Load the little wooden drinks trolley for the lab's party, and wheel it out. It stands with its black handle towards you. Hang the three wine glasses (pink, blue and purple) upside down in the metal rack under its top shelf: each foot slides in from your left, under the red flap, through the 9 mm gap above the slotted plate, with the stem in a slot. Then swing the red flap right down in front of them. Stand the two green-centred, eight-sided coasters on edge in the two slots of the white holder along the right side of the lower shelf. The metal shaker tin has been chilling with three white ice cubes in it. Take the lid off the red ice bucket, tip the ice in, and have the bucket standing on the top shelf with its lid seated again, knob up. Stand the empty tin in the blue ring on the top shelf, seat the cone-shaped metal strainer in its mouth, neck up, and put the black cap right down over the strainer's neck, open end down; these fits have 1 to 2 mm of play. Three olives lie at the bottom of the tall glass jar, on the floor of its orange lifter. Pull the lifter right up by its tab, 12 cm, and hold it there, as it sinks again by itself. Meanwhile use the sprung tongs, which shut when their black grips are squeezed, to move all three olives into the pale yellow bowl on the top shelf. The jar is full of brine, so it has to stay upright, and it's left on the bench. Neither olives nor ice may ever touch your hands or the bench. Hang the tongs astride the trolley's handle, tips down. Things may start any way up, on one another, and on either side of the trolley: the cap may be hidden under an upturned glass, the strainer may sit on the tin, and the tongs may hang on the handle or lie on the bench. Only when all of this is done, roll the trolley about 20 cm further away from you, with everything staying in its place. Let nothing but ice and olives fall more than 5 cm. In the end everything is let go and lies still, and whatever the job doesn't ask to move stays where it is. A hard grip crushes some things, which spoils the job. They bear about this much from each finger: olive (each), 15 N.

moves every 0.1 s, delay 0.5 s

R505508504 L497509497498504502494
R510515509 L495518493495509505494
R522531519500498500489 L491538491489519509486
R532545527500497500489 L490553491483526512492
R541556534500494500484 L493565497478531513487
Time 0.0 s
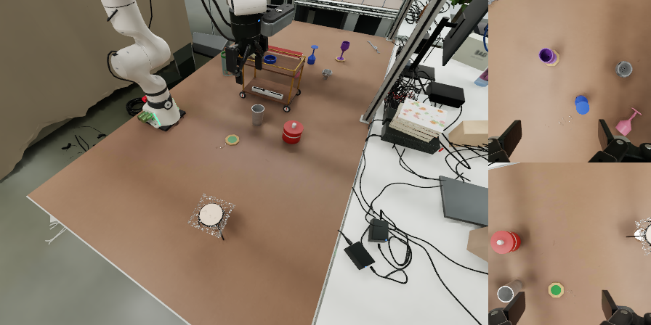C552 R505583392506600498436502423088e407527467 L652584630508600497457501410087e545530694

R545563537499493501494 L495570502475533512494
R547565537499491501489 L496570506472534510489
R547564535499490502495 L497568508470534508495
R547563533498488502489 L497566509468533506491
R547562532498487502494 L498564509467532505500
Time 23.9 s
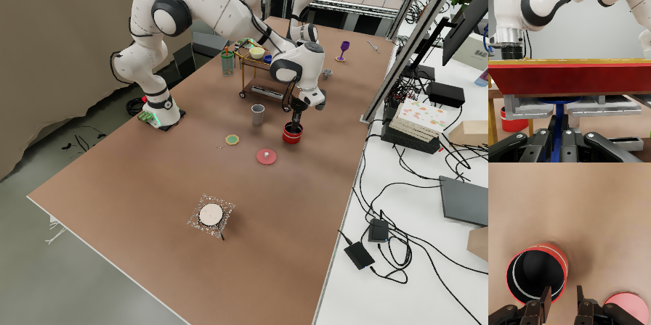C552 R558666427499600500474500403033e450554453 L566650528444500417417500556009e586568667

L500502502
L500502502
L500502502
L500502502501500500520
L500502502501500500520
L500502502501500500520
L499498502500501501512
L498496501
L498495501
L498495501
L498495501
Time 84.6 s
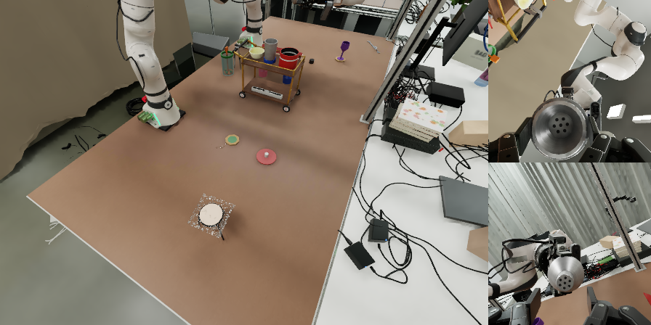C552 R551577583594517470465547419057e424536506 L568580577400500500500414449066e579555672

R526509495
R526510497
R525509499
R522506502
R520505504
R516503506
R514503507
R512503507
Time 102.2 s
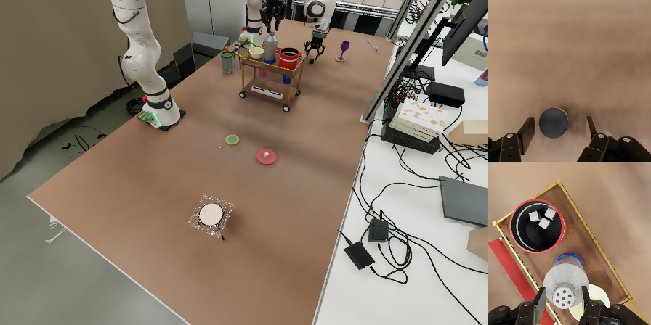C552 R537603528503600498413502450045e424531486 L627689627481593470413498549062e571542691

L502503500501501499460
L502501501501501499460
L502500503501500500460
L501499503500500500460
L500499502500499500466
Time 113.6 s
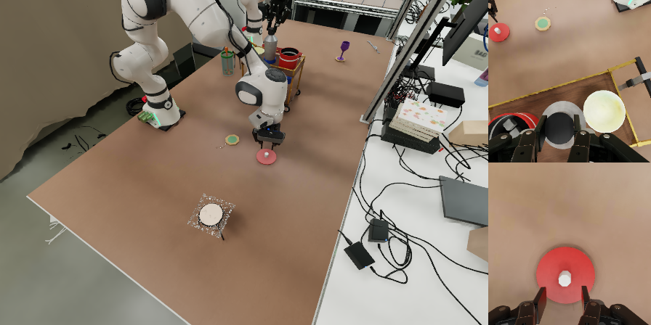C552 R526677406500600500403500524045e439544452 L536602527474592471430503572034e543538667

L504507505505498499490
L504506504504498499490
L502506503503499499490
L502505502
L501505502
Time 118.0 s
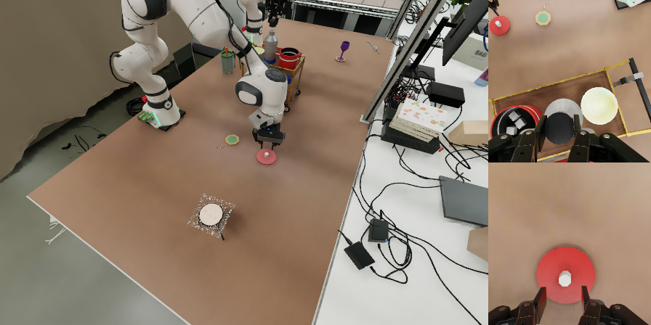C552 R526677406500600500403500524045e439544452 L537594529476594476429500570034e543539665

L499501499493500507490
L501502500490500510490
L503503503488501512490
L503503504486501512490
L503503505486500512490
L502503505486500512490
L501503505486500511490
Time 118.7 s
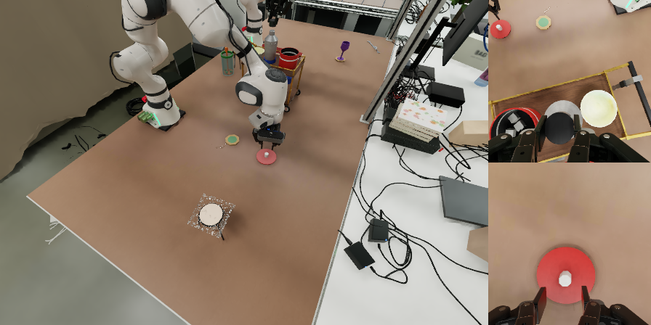C552 R526677406500600500403500524045e439544452 L537594528471592472429499570034e543538667

L500502504485500511490
L500502503485499511490
L501501503486499511490
L501500503487499510490
L500501501490500506490
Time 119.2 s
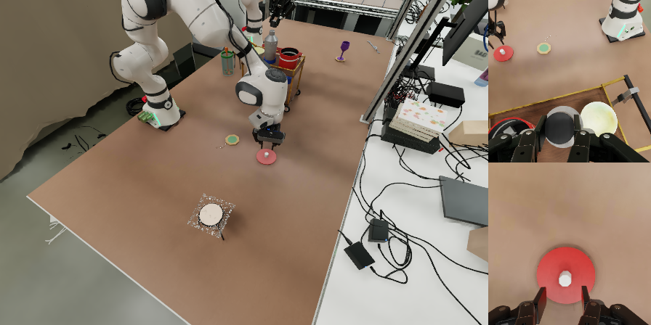C552 R526677406500600500403500524045e439544452 L538595530455579459429497571034e543535674

L499501499493500503490
L497501497496500501490
L496500496497500501490
L497497495497500500490
L498496495497499500490
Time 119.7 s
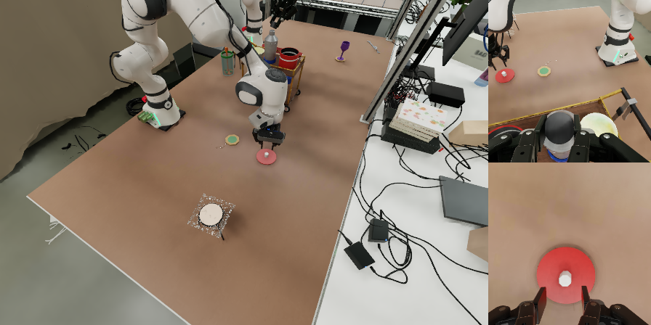C552 R526677406500600500403500524045e439544452 L539596531445566449430496571034e542533679

L498494494497499500490
L497494495497500500490
L495494493
L494494491
L493495490
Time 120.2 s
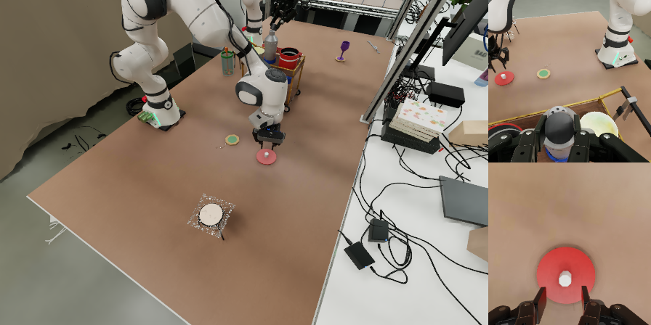C552 R526677406500600500403500524045e439544452 L540599532444564447430497571034e542532679

L493495490
L494496491
L495496491
L496497492
L496497492
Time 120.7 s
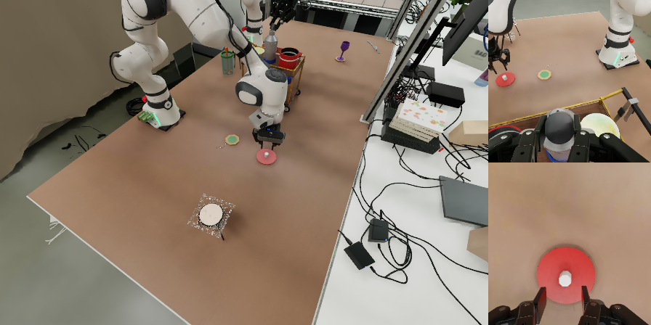C552 R526677406500600500403500524045e439544452 L539598531444564447430498571034e541532679

L496498492501500500490
L496500492503500498490
L496501492506500495490
L498502492508499493490
L499503493511499492490
L500504493512499491490
L501505493513499490490
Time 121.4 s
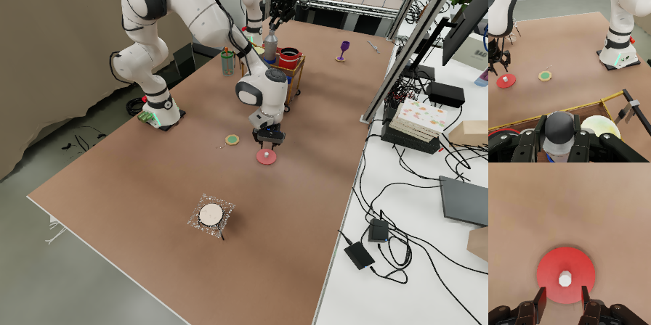C552 R526677406500600500403500524045e439544452 L538598531445564446430499571034e541532679

L501505494514500491490
L501506496515500491490
L502507497515500491490
L503507497514500492490
L504507497513500493490
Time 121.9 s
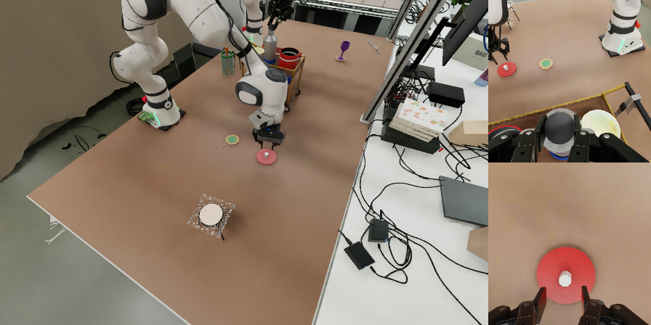C552 R526677406500600500403500524045e439544452 L536598530455575452429502570034e541533677

L504509497511499495490
L505510497509499496490
L505511498508499497490
L505511499507499497490
L505510500507499498490
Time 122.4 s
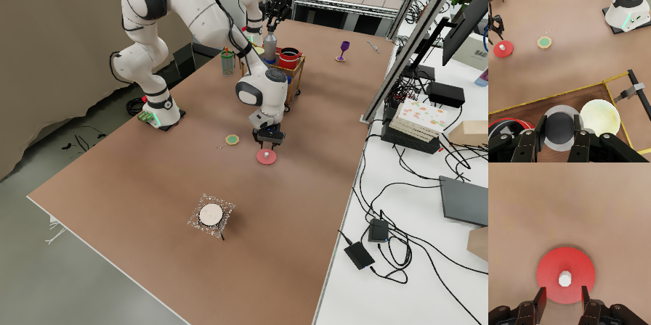C552 R526677406500600500403500524045e439544452 L535599529465586464430501571034e541535673

L504510501506499499490
L504509502505499500490
L504509502505499500490
L504509502505500500490
L503509502505500500490
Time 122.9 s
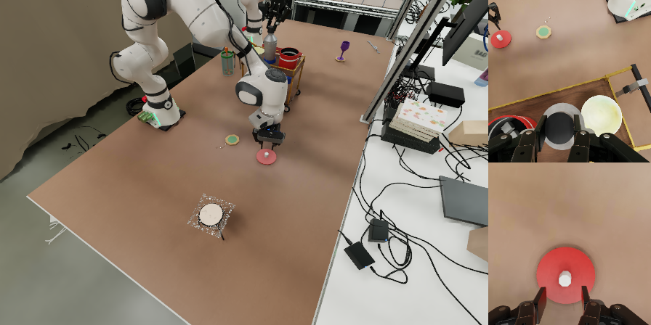C552 R526677406500600500403500524045e439544452 L536600528469589467429501571034e542537670

L503508501504500500490
L501505499
L500503500
L499503501
L499502501
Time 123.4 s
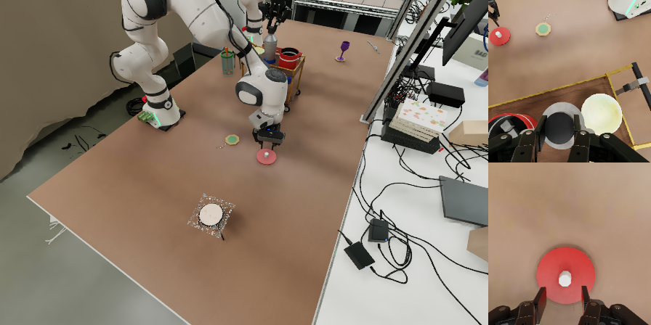C552 R526677406500600500403500524045e439544452 L536601528470590469429500571034e543537669

L499502502
L499502502
L499502502
L499502502
L499502502
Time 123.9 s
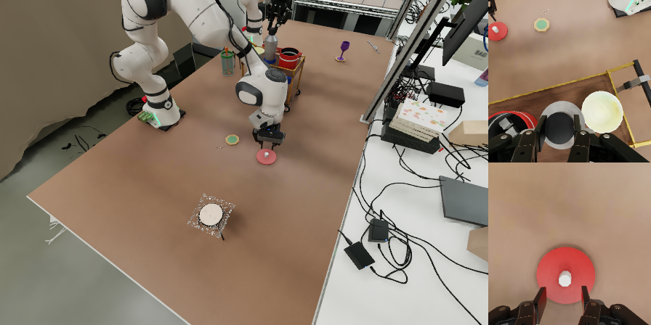C552 R526677406500600500403500524045e439544452 L537602528469591471429498570034e544538667

L499502502
L499502502
L499502502500500500518
L499502502500500500518
L499502502500500500518
L500500500500500500512
L503494499
L505492498
L505491498
L504492499
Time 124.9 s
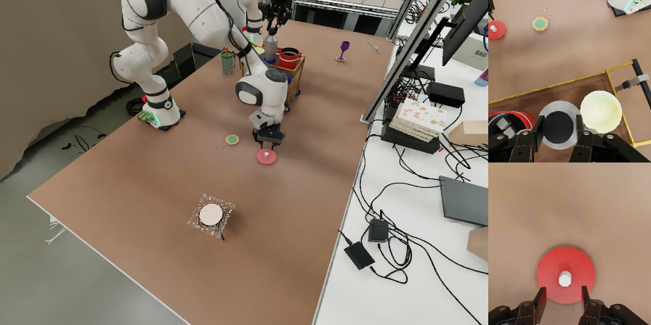C552 R526677406500600500403500524045e439544452 L536603529469591473429497571044e544538667

L503494500
L502497501
L501499502
hold
hold
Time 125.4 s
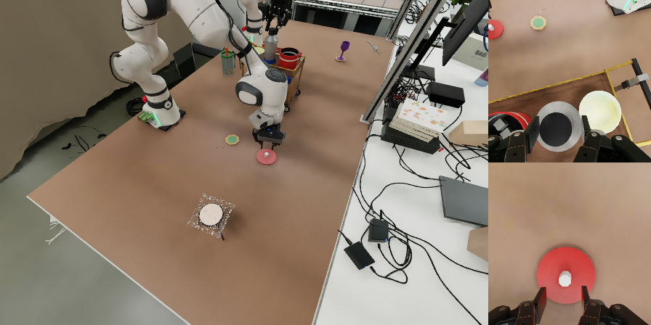C552 R526677406500600500403500524045e439544452 L536603528469591472429497571052e544539667

hold
L499501502
L499501502
L499501502
L499501502
L499501502
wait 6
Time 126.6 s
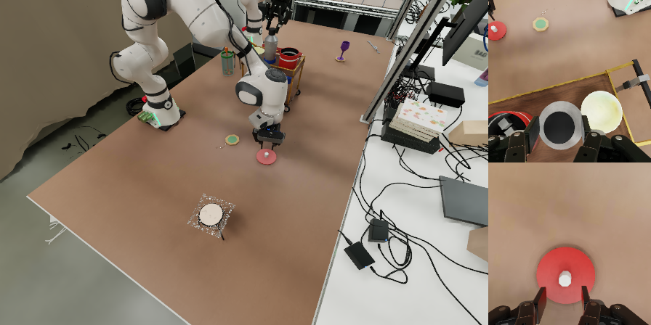C552 R526677406500600500403500524045e439544452 L537603528469591472429498571052e544538667

R500507500
R500515500500501500500
R500525500
R501534499
R503533498
R505529497
R506521496
R507516495
R507510495
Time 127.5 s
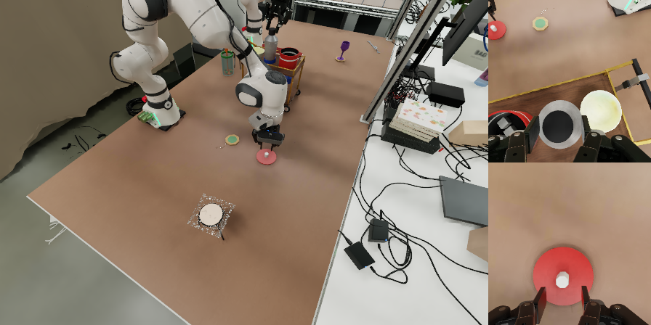C552 R525680406499600501403499525045e440545451 L537603529469591472429498571052e544538667

R507507495
R506505495
R506504496
R505505496
R505505496
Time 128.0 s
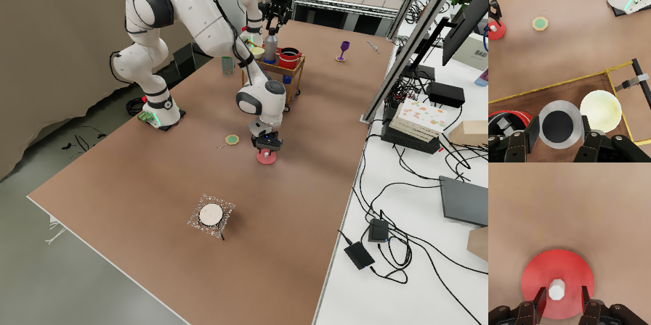C552 R524688407498600502403498525045e443549450 L537603529469591472429498571052e544538667

R504505497499501499460
R502504497499501499460
R501502498499500500460
R501500498499500500470
R500499499499500500480
R500499500500500500482
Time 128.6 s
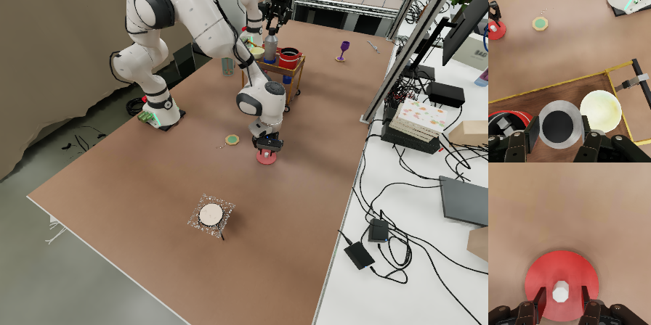C552 R526689406500600501403499525041e444550449 L537603529469591472429498571052e544538667

R500499500500500500482
R500499500500500500482
hold
hold
hold
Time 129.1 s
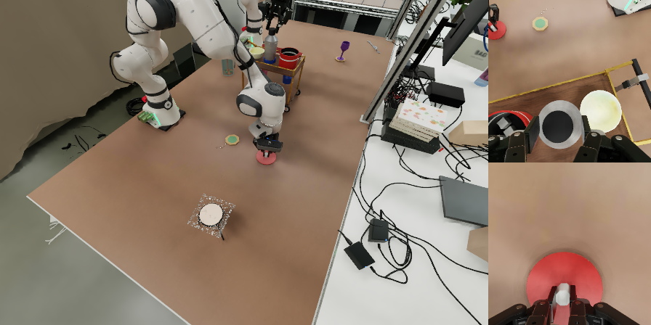C552 R526689406500600500403500526018e444550449 L537603529469591472429498571052e544538667

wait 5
R499490500 L500490499
R499481500 L500480499
R500468505 L504472501
R500457511 L509468502
R501442527502500501490 L523473515
R503431540503500501490 L536479526
R505425554504500501490 L549490543498499500500
R506425562504500501490 L556498556496499501500
R505428568505500501490 L559508567494498501500
R505433570505501501490 L560515574492496500500
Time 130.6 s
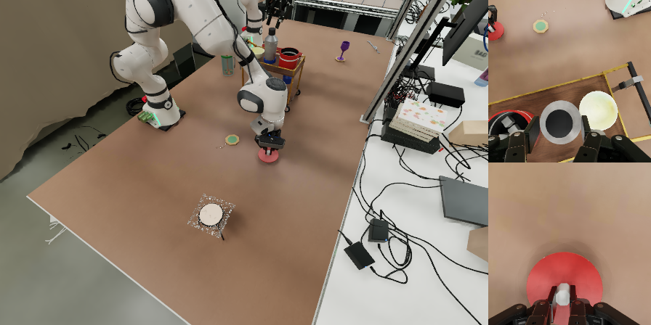C552 R529683406502600499403502526018e442548451 L538597529469591472429497571052e544538668

R505437570505501501490 L558519575490494500500
R506440570505501501490 L558521574488493499500
R508442570505501501490 L557523572487492499495
R509444571505501501490 L557523570486492499495
R510446572505500501490 L557524568486492499500
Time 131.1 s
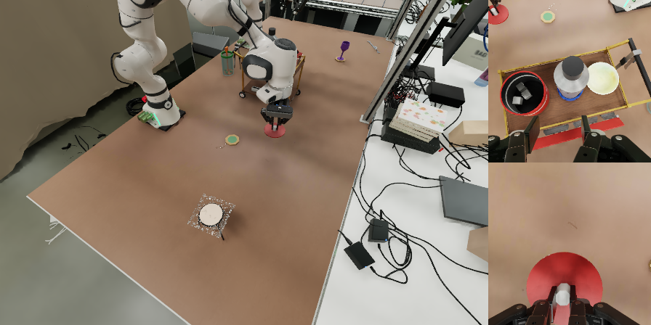C552 R536655426502600501403502525018e434538462 L559595546466589469427496568052e541533680

R510447573505500501490 L556525567486492499500
R511449574505500501490 L556525564486492500500
R512451575505500501490 L556525562486492500500
R513453576506500502490 L556526560486492500500
R514455577506501502490 L556527559486493500500
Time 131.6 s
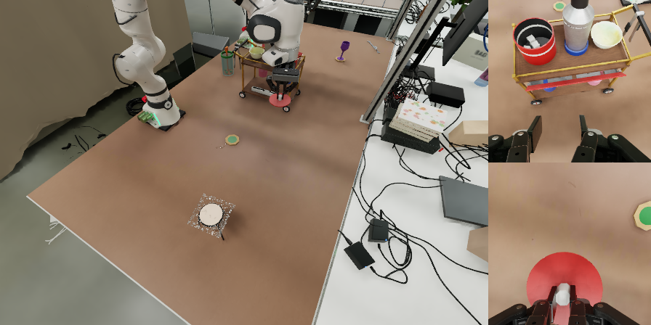C552 R542634451503600503403502525018e428533470 L582604572465583456421499561047e532528693

R516460578506501502490 L556527557486493501500
R519465579506500502490 L557528556486494502500
R522474580506500502490 L558530553486495503500
R523481580506500502490 L560532552486495504500
R522494570505500503490 L561535550486495504500
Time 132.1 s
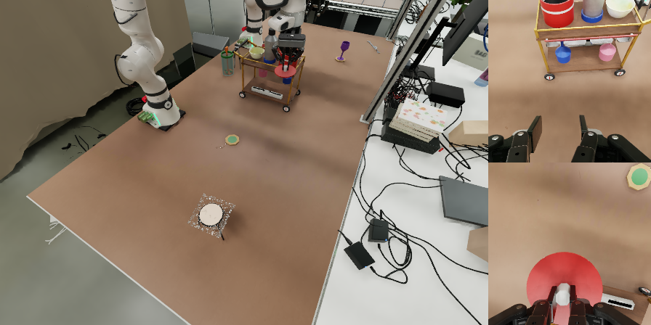C552 R549616479505600506403503525018e428532476 L605615598468575442414503551047e531527699

R521504559504500503490 L564535548486496504500
R517512540503500503490 L568536546485496504500
R513515526502500503490 L570538545485496504500
R508510513 L573541544485496505500
R505503506 L574544543486496505500
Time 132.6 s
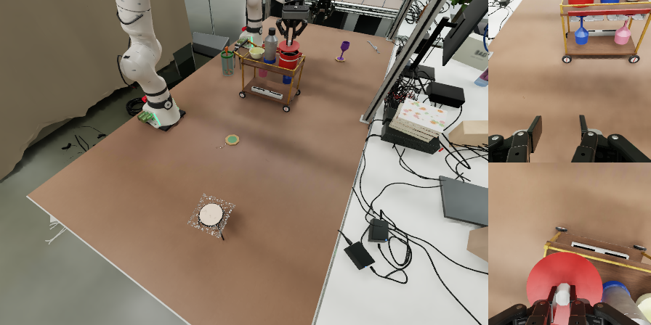C552 R556605509507599511403504526018e433535480 L625628621471565429409505541047e543529701

R503498503 L576548540486496504500e587559509
R501496502 L577551538486496504500e584569512
R500497502 L576554533486497504500
R499498502 L575557529487497504500
R499499502 L571558520489498502500
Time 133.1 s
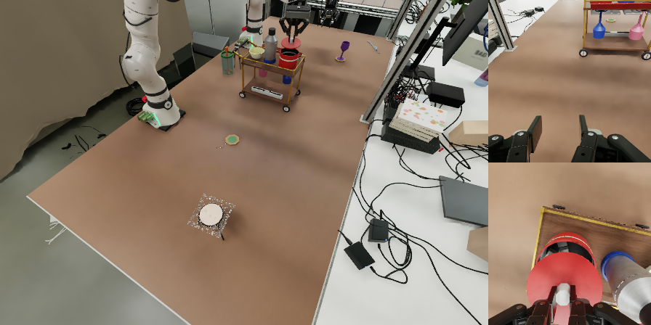C552 R560610519505599513404501526018e440540483 L646641641473551418406502533047e567539704

L567559512491499501500
L560556498494501500500
L554552487496502499500
L542540481
L533530480
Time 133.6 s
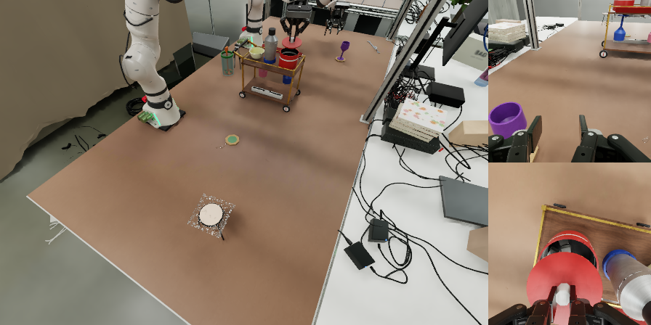C552 R561609519505599513403501526018e441541483 L668657654476537410403499525047e589558709

L522518486
L515509491
L510504495
L507502496
L505503496
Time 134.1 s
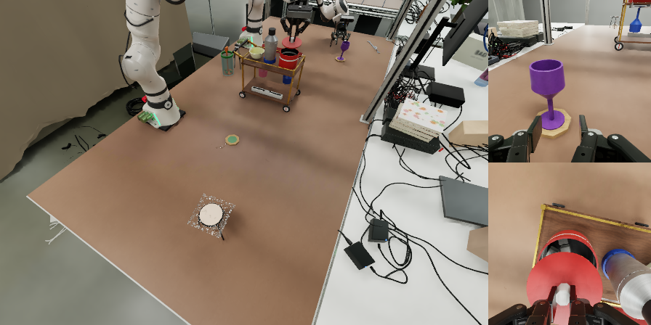C552 R561609520504599513403500526018e442541483 L685676653476531408403500525047e604584712

L504504496
L503505496
L502505497
L501503499
hold
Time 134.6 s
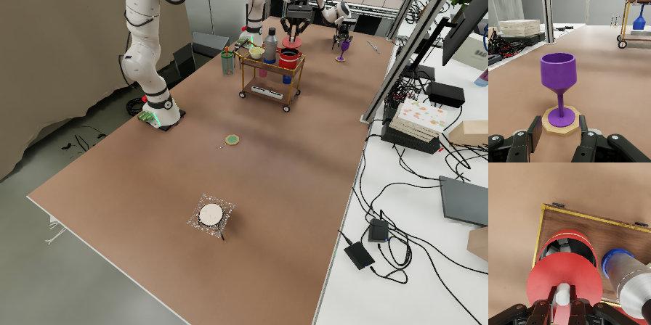C552 R561609520504599513403500526018e442541483 L688677652476531408403500525047e606590711

hold
L500499502
hold
hold
hold
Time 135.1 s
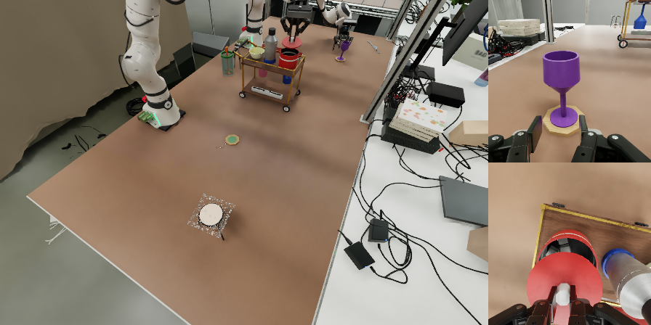C552 R561609520504599513403500526018e442541483 L689679650475531408403500526047e606592710

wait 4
R498505497
R497509496
R496514494
R496517492
R498516493
R499514494
R500510496
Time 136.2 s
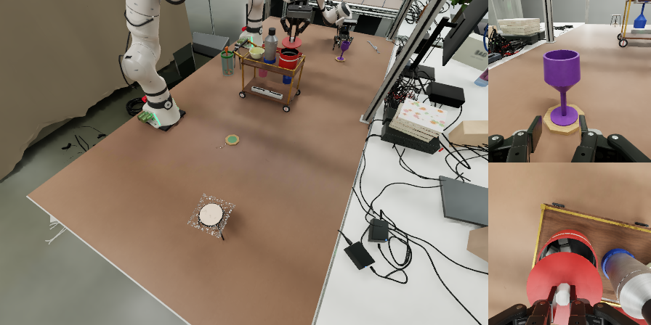C552 R561610520503599513403500526018e442541483 L689679651476531408403500526047e606592710

R500508497
R500505498
R500503498
R500501495
R500500493
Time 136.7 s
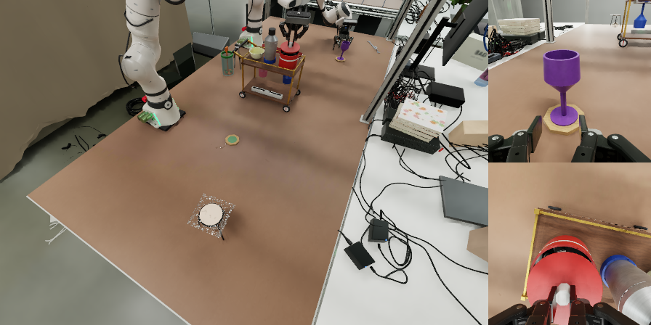C552 R560615518502599513404498527018e442541482 L689679651476531408403500526047e606592710

R498500491
R497500491
R497500492
R498500493
R498500496
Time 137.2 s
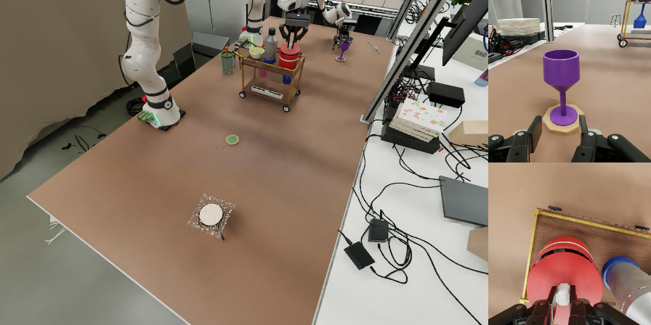C552 R560616518502599513404499527018e441541482 L689679651476531408403500526047e606592710

R499501497
R499502499499499499490
R500504500497499500490
R500506500494499501490
R500507502492499502490
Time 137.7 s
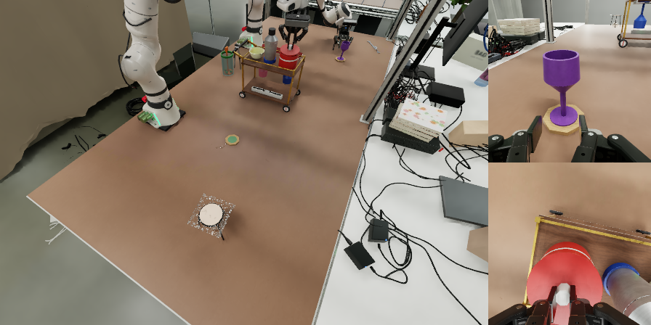C552 R559616515503599512404499527018e440540481 L689679651475531408403500526047e606592710

R500508503492500502490
R501508504492501503490
R503507505494502503490
R505507506496502503490
R506506506498502502490
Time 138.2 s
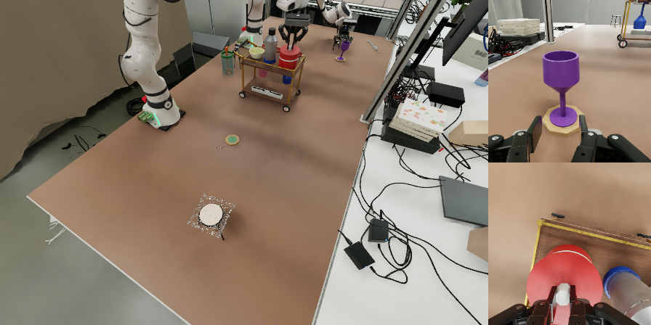C552 R559616514503600509403501525018e440540482 L689679651475531408403500526047e606592710

R507506505499502502490
R506506504
R506506503
R506506504
R506506504
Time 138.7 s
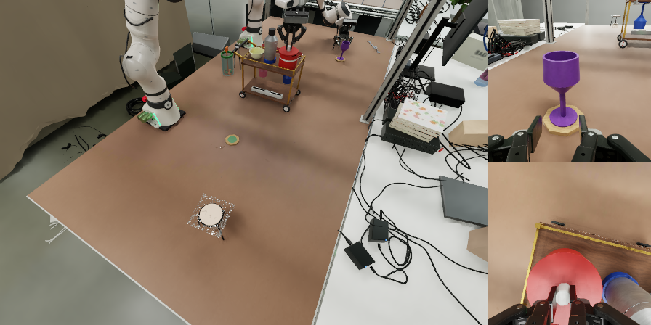C552 R558617515502600500403502524018e441540484 L689679651476531408403500526047e606592710

R506506504
R505506503
R504505502
R503505501
R501504500
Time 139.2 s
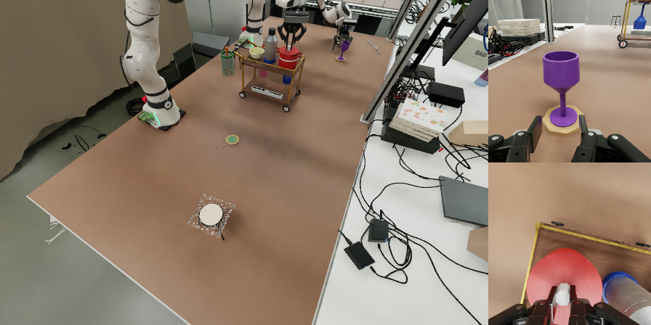C552 R558617515501600500403501525018e442541484 L689679651476531408403500526047e606592710

hold
hold
hold
hold
hold
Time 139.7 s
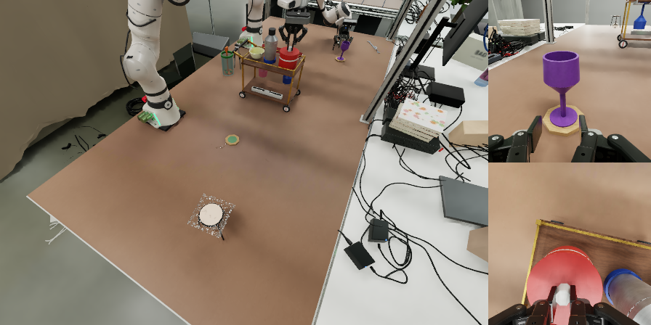C552 R559619516500600500403500526019e444543485 L689679651476531408403500526047e606592710

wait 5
R499500499500500500518
R499500499500500500518
R499500499500500500518
R500498500500500500509
R500495502
R501495502
R501495502
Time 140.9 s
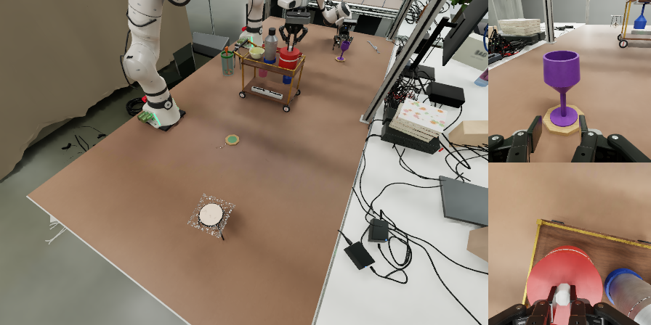C552 R559619516500600500403500526023e444543485 L689679651476531408403500526047e606592710

R501495502
R500495502
R500496502
R499497502
R499498501
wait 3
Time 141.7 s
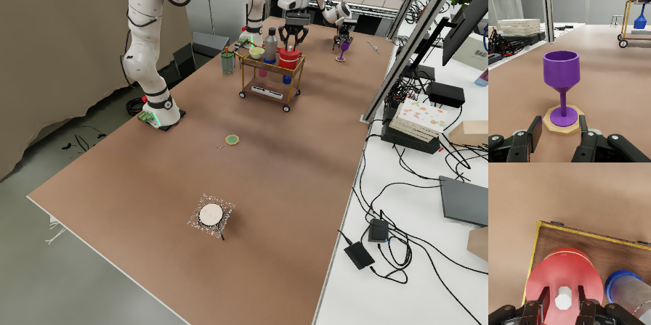C552 R559619516500600500404500526036e444543485 L689679651476531408403500526047e606592710

hold
L498503492
L496505485
L493508475
L492511467
L491511464
L492510464
L495506472
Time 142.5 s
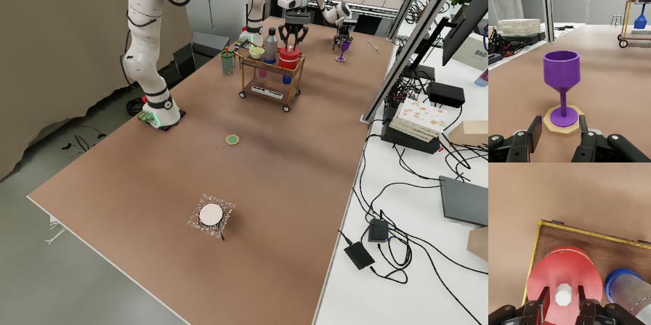C552 R559619516500600500403500526036e444543485 L689679650476531408403500525047e606592709

L497503480
L499500487
L500499491
L501497495
L502496496
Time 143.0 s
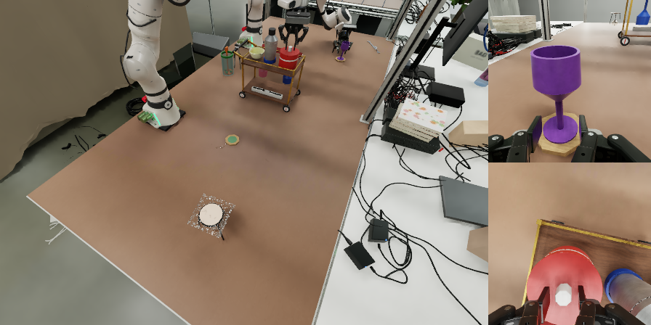C552 R559619516500600500403500526036e444543485 L685684638474532409404500527047e606592706

L502496497
L503495498
L502495498
L502495498
L502497498500498500460
